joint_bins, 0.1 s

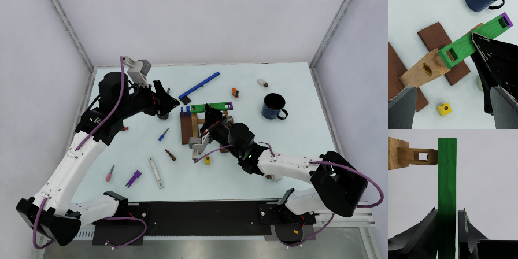R joints 50 78 34 42 7 -90, 311 -17 240, 72 69 -3, 1 4 100, 12. L joints -24 64 71 -29 18 -23, 284 103 334, 67 -66 -34, -49 -74 47, 58. Camera -185 7 961, 50 2 -87, 0 -100 -3

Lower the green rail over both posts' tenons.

128 129 127 131 128 128 0 128 128 128 128 128 128 175
